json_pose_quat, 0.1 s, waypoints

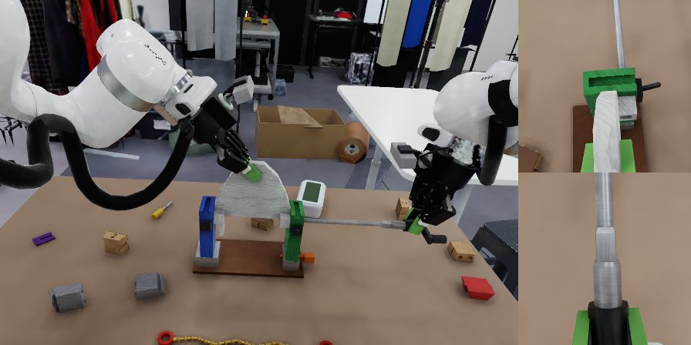R 496 -339 145, 0 26 -96, 100 -1 0, 25. L 514 2 239, -2 -70 -71, -100 1 2, 15. Camera -115 16 593, 87 -3 -49, -1 -100 6
{"right": {"position": [0.496, -0.339, 0.145], "rotation": [0.094, -0.706, -0.696, -0.095], "gripper": 0.025}, "left": {"position": [0.514, 0.002, 0.239], "rotation": [0.273, 0.655, -0.655, 0.261], "gripper": 0.015}}

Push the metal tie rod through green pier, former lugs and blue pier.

{"right": {"position": [0.498, -0.324, 0.144], "rotation": [0.092, -0.708, -0.693, -0.095], "gripper": 0.000}, "left": {"position": [0.514, 0.003, 0.239], "gripper": 0.000}}
